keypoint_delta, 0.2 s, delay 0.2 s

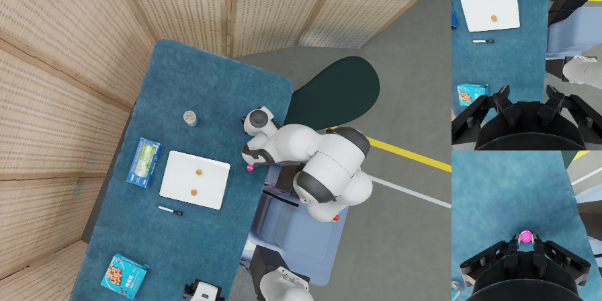R 121 1396 180, 0 100 0, 69 0 -72, 28. L -73 1116 -446, 4 100 0, 95 -3 -31, 85. Camera 1417, 0 100 6, 100 0 0

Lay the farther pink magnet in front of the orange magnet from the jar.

R501492499519501480481501520
